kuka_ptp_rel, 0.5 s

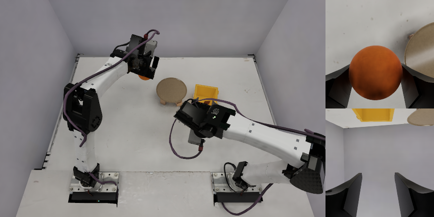R joints 57 76 62 -60 44 -111, 268 -156 243, 69 -20 -70, 25 97 -3, 56. L joints -23 118 105 -36 0 4, 486 99 164, 58 -25 -77, -39 -92 0, 74. Camera -115 15 870, 49 0 -87, 0 -100 0

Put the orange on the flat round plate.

R: GRIP(56.3)
L: PTP_REL {A1 -7.46, A2 2.76, A3 4.61, A4 -1.76, A5 -0.25, A6 0.02}
L: GRIP(62.0)
